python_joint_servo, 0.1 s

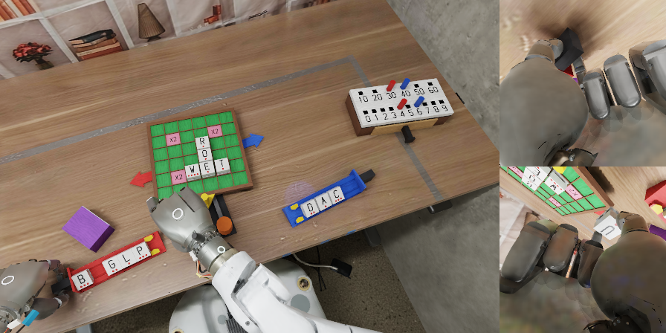R joints -63 -19 -52 -119 -100 -30 27, 438 95 101, 46 5 -89, -88 -7 -46, 29, tips -62 -144 230, -60 -183 231, -30 -138 133, -6 -138 135, 8 -150 123. L joints 99 58 -14 -117 40 -1 -14, 393 350 22, 0 0 -100, 99 14 0, 15, tips -60 153 217, -62 179 220, -35 150 122, -17 156 123, 5 158 114. Camera 173 11 783, 41 -15 -90, -35 -94 0
right.servo_j([-1.105, -0.334, -0.909, -2.082, -1.743, -0.518, 0.471])
right.gripper.move(0.029)
right.move_thumb(-0.062, -0.144, 0.230)
right.move_index(-0.060, -0.183, 0.231)
right.move_middle(-0.030, -0.138, 0.133)
right.move_ring(-0.006, -0.138, 0.135)
right.move_little(0.008, -0.150, 0.123)
left.servo_j([1.721, 1.005, -0.240, -2.046, 0.690, -0.016, -0.237])
left.gripper.move(0.015)
left.move_thumb(-0.060, 0.153, 0.217)
left.move_index(-0.062, 0.179, 0.220)
left.move_middle(-0.035, 0.150, 0.122)
left.move_ring(-0.017, 0.156, 0.123)
left.move_little(0.005, 0.158, 0.114)

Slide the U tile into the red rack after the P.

right.servo_j([-1.159, -0.356, -0.946, -2.046, -1.759, -0.544, 0.354])
right.gripper.move(0.023)
left.gripper.move(0.010)
